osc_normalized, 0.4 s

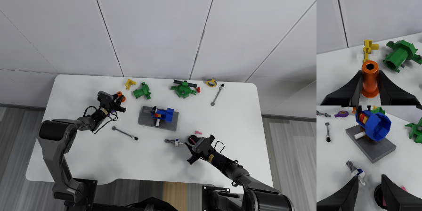R 237 -181 92, 56 61 -57, 73 -68 0, 37. L 469 191 61, 82 -38 -42, -40 -92 5, 26. Camera 58 -45 958, 38 3 -92, 5 -100 -1

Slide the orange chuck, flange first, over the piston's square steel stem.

[0.000, 0.000, 0.000, 0.000, 0.000, 0.000, 0.24, -0.037, 0.026, 0.015, -0.248, 0.459, 0.414, 1.00]
